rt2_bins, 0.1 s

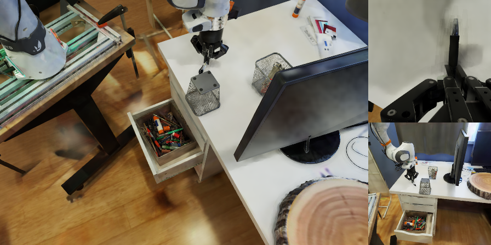R 352 411 27, 0 1 -100, 96 28 1, 10. Camera 680 -92 681, -30 35 -89, 75 67 1

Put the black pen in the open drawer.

0 124 118 130 128 128 138 255
